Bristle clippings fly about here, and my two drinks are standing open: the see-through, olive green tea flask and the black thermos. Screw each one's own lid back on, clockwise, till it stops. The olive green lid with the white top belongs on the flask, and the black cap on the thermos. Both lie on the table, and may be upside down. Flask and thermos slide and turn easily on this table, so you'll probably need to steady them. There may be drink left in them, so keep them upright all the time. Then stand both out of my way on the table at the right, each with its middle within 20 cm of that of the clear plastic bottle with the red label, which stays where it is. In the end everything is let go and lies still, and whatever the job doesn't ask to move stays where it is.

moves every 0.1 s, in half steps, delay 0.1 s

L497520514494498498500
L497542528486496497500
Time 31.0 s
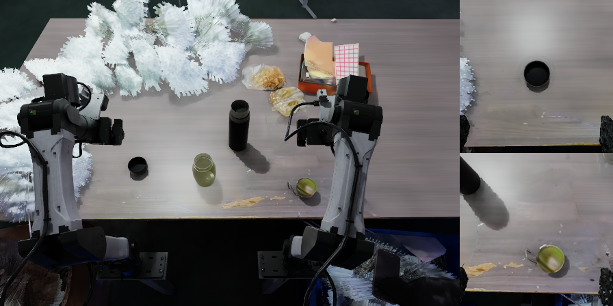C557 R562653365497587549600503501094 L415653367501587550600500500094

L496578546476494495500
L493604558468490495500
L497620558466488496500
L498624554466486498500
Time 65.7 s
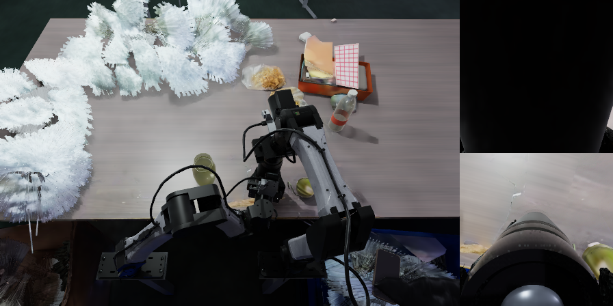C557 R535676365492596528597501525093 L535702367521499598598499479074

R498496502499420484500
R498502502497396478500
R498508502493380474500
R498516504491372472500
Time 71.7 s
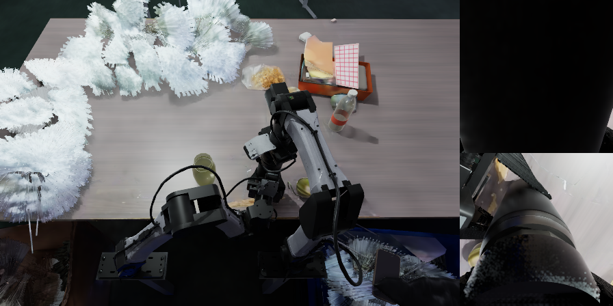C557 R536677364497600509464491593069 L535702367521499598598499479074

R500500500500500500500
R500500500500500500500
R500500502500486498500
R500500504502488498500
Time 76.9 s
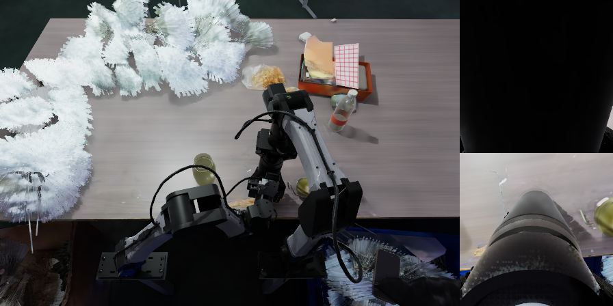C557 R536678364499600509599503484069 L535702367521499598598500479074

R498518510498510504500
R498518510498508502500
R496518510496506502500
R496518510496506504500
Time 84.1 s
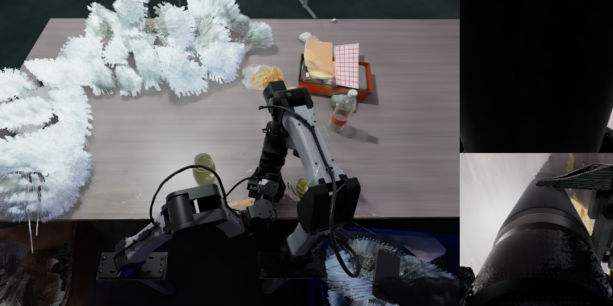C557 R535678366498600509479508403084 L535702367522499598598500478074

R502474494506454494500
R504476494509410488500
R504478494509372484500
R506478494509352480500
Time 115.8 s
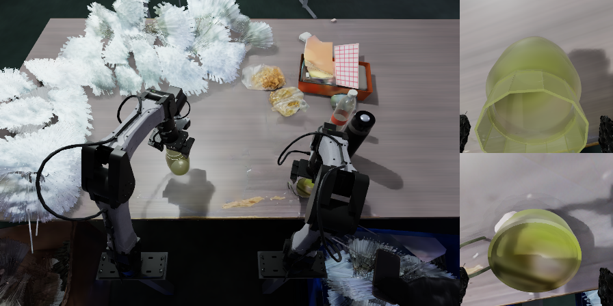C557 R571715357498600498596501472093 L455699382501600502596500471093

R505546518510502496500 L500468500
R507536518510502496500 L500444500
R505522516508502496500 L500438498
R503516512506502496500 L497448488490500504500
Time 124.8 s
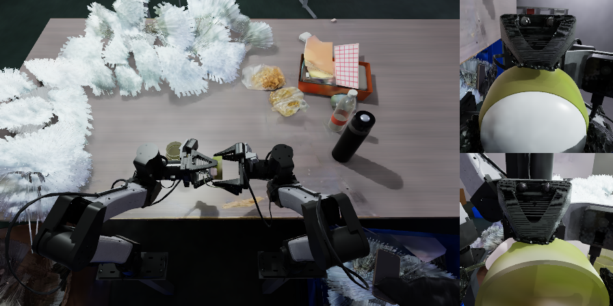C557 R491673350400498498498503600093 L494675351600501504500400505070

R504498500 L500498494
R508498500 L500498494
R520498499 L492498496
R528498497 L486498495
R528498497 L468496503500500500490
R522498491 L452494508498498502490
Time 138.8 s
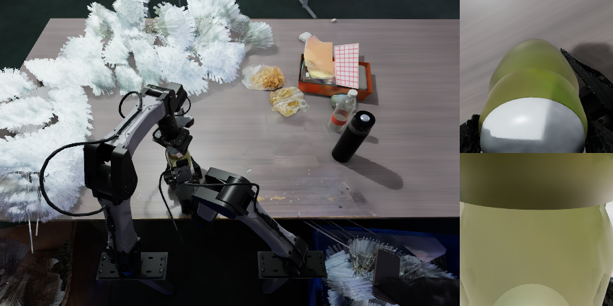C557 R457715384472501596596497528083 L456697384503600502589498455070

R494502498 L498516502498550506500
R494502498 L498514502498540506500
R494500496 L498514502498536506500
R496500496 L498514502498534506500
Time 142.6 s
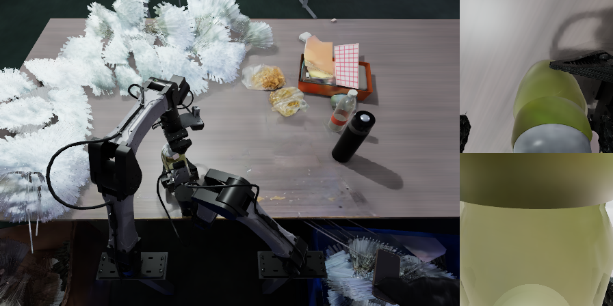C557 R454715382465501594594499535083 L458692389502600505548504412093

R508492506 L446386508522468491500
R500482502 L448386504523470489500
R496466500 L464408490516476491500
R496452500 L475424481512480493500
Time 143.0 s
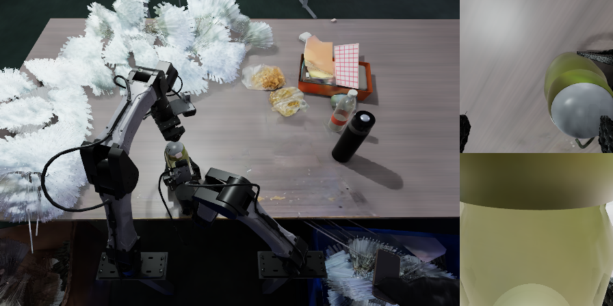C557 R456715383469502595595498531083 L453682395505599515554510416093

R498436500 L481438473508482494500
R498420500504496506490 L483440473508482494500
R507414512508500510490 L483440473508482494500
R515406525511502517490 L483440473508482494500
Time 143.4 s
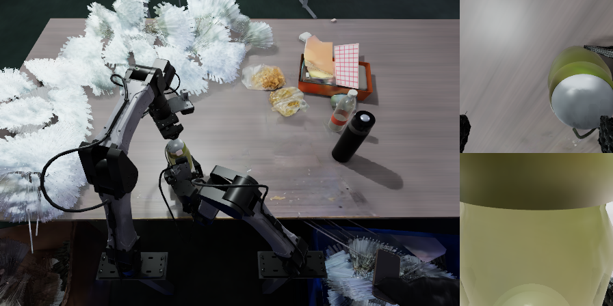C557 R459715385472509596595492529083 L452681395505599516555511417093

R538406548515510521490 L485442477508482494500
R557404563517516523490 L489454485508484494500
R575406574519520525490 L494474492504488496500
R583406576521522525490 L500496498500492498500
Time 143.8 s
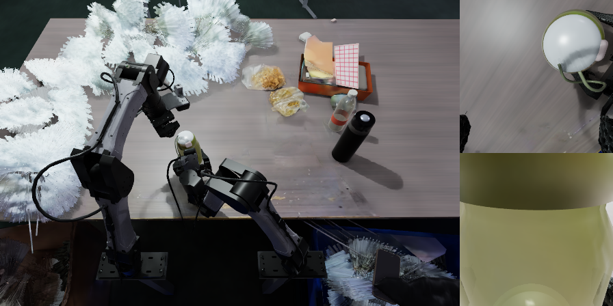C557 R469714393483512598598489519083 L450673392505598520559513420093

R587406572523522525490 L502508502
R587406568525520525490 L504508506
R589408562525520523490 L504508506
R591406558525520521490 L502508506
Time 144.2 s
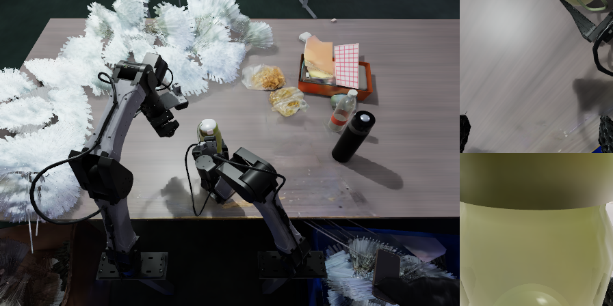C557 R489714406501512599599489500083 L449672391505598520562513422093

R594408552527520521490 L502508506
R596406550527520519490 L502508506
R598408545529520517490 L502508504
R600406543529520517490 L502508504
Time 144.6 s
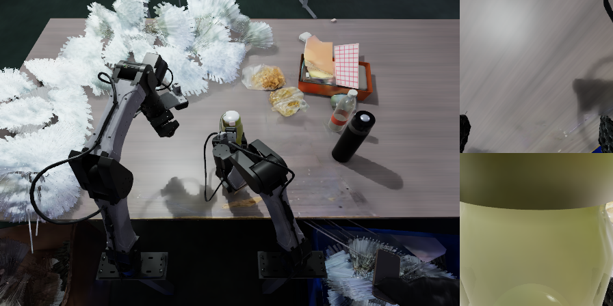C557 R510714415518512597598488483083 L449672391505598520562513423093

R602408537531520515490 L502508504
R603406533531520515490 L502508502
R605408527531520513490 L502508502
R605406523534520512490 L502508502
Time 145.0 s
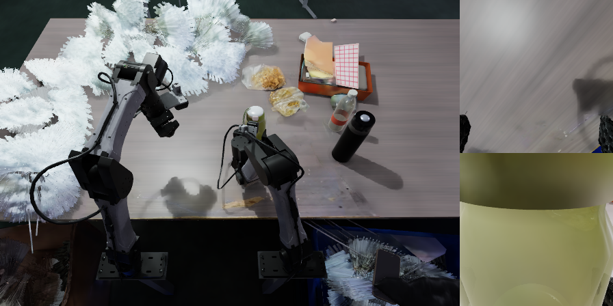C557 R532714421536512593593488466083 L449672391505598520562513423093

R605408517534520510490 L502508502
R606408513534520508490 L502506502
R600406509534520508490 L502504502
R596408504534518506490
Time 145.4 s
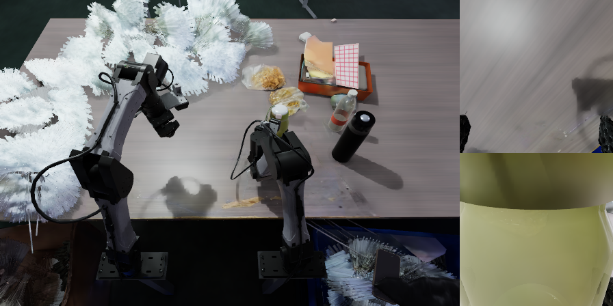C557 R555714422551513585586488450083 L449673392505598520562512422093

R584408502534516504490
R574412499534514504490
R554418502536508502490
R538426506536504502490
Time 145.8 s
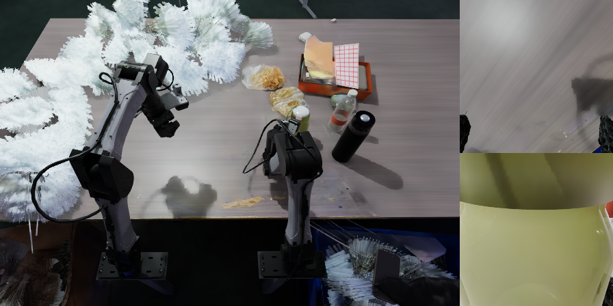C557 R573714419563513576577488438083 L450673392505598520562512422093

R516438511536500502490
R501452514536496502490
R487460517536492500490
R481468519534492500490
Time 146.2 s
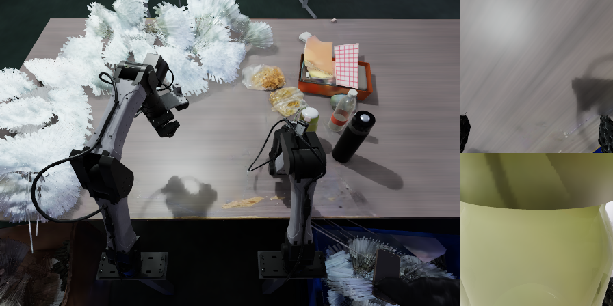C557 R579714418567511573574489433083 L450673392505598520562512422093

R481466519530490499490
R481466519526490499490
R479464519522490499490
R479464519522490501490
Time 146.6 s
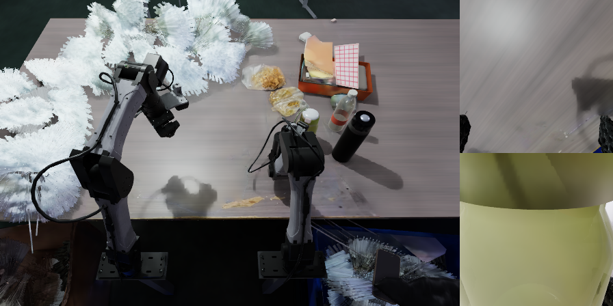C557 R580714418568508573573492433083 L450673392505598520562512422093

R479464519522490501490
R479464519522490499490
R481464519522490501490
R485464517520492501490
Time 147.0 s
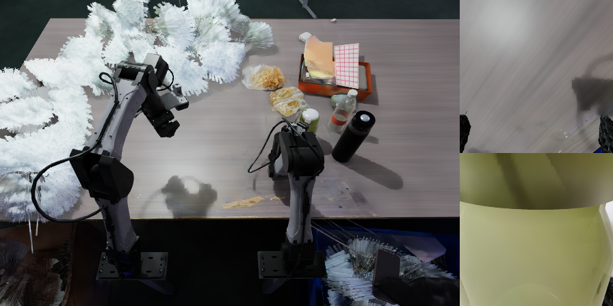C557 R579714418568507573573493432083 L450673392505598520562512422093

R487464515518492501490
R489464514516494501490
R492468510516496499490
R494472506512498499490
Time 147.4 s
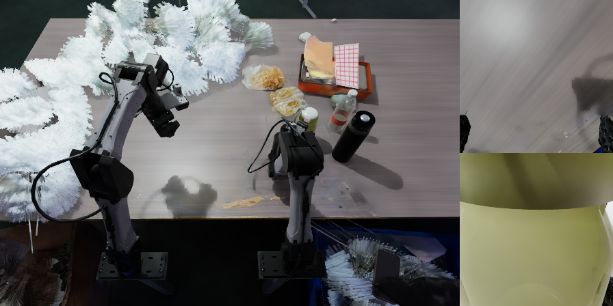C557 R579713419566505575575495434083 L450673392505598520562512422093

R496480504510498500490
R496490502
R498496502
hold
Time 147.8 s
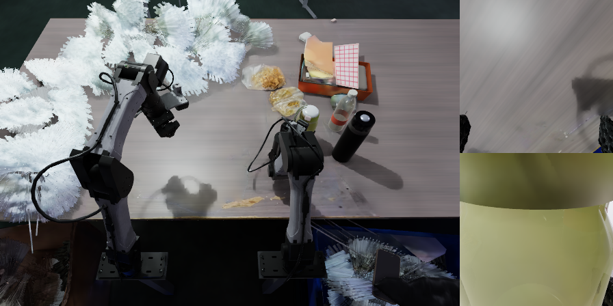C557 R578710420566501576576499435083 L450673392505598520562512422093

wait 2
R498504500
R498510500
R498518500
R500526500
R500532498
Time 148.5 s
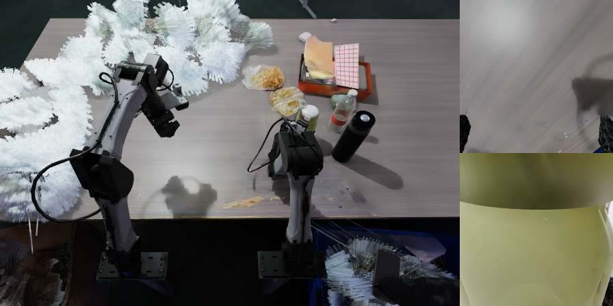C557 R578711420565501576576499435083 L450673392505598520562512422093

R500530498
R500520498
R500512500
R500506500
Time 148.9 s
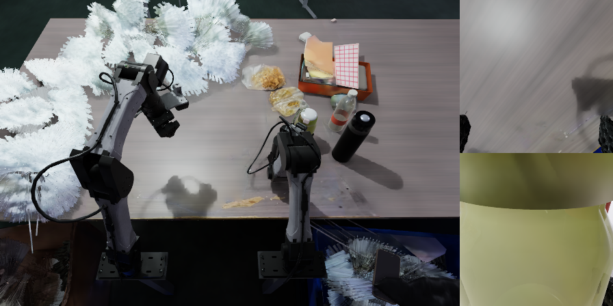C557 R578715420565501576576498435083 L450673392505598520562512422093

R500506500
R500508498
R500510498
R500508498
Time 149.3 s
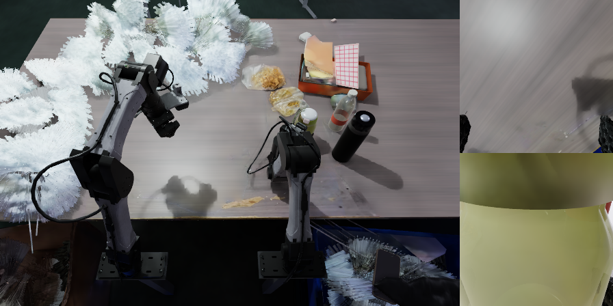C557 R578715420565501576576499435083 L450673392505598520562512422093

R500506498
R500506498
R500506498
R500504498498500500514
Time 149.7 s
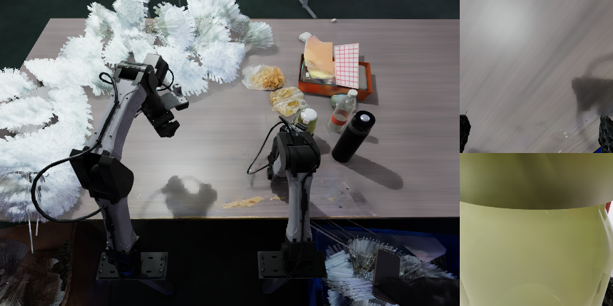C557 R578715420565500576576499435083 L450673392505598520562512422093

R500502500498500500512
R500500500498500500511
R500508498492500500500
R500516494488500499500
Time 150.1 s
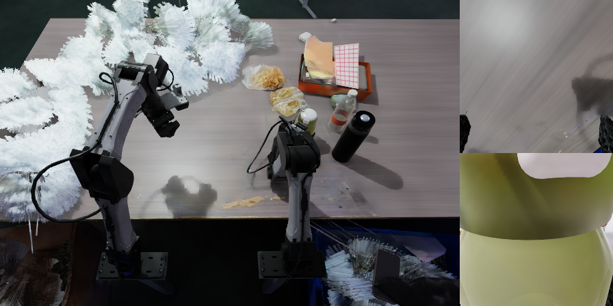C557 R578712421565497576576502435093 L450673392505598520562512422093

R498518492486502499500
R487518479484502501500
R477516469482500503500
R466512450480502505500
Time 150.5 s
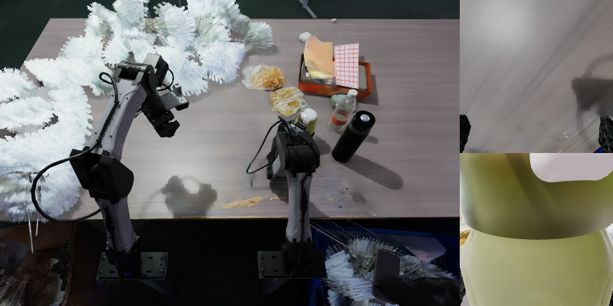C557 R576712420564497576576502436093 L450673392505598520562512422093

R461504440478502507500
R459492432480504507500
R461490426480508505500
R473496427478510501500
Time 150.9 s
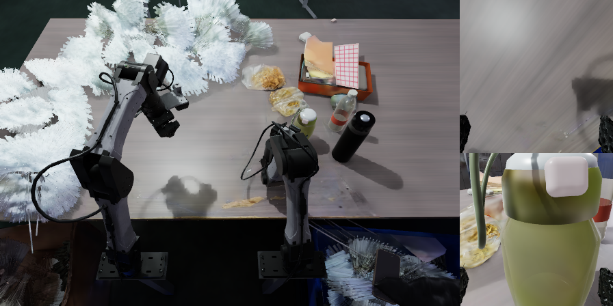C557 R568708414562500579579504439093 L450673392505598520562512422093

R481502431478510499500
R498516448476512497500
R512524463476512497500
R517530473476510497500
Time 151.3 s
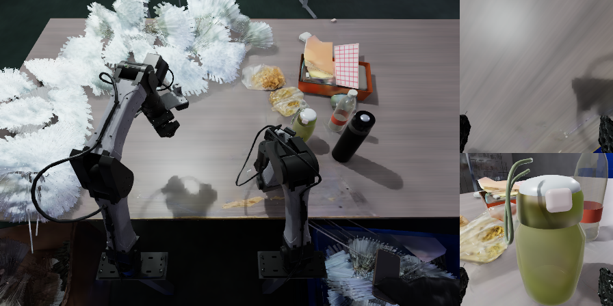C557 R562704408562501579579506438093 L450673392505598520562512422093

R517532475476508497500
R515528475478508495500
R515526475478508495500
R513524479480506495500
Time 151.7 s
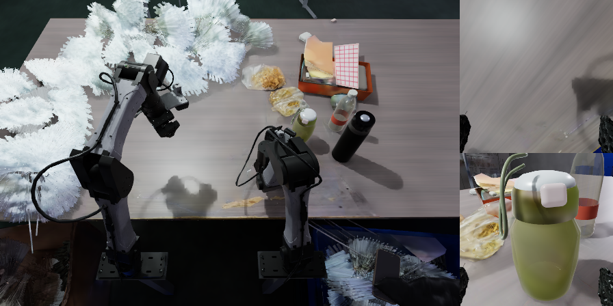C557 R563705406563503578577505437093 L450673392505598520562512422093

R509524486484504497500
R506522492486502497500
R504520496488502497500
R504514498492500498500
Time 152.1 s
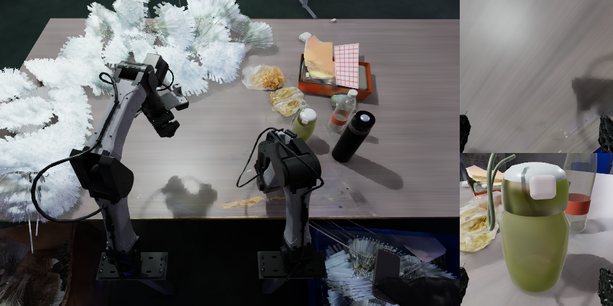C557 R564706405565506576576501435093 L450673392505598520562512422093

R502506498
hold
hold
hold
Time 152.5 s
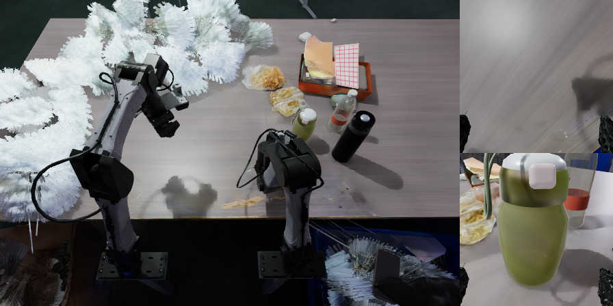C557 R564708404565508576576498435093 L450673392505598520562512422093

hold
hold
hold
hold
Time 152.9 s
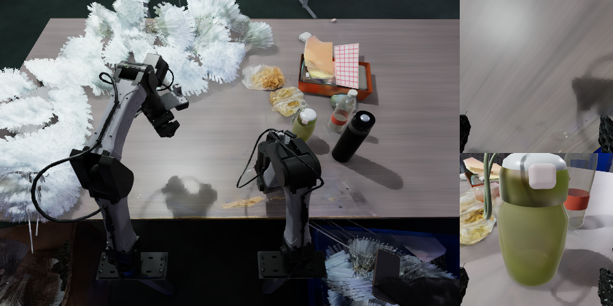C557 R564708404565508576576498435093 L450673392505598520562512422093

hold
hold
hold
hold
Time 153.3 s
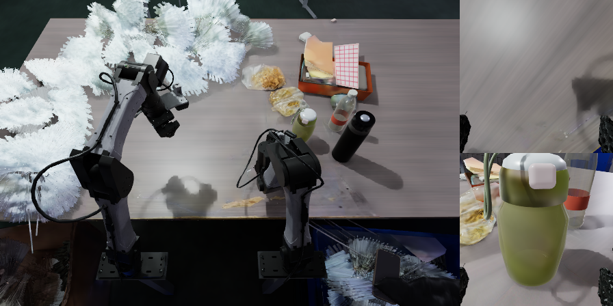C557 R564708404565508576576498435093 L450673392505598520562512422093

hold
hold
hold
hold
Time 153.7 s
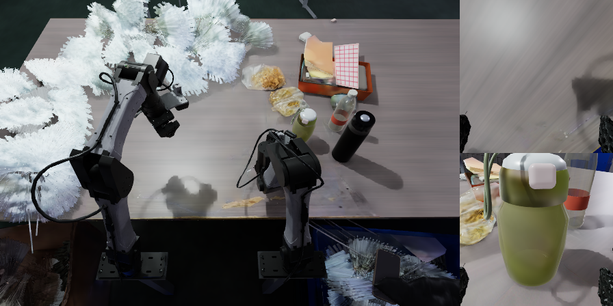C557 R564708404565508576576498435093 L450673392505598520562512422093

done
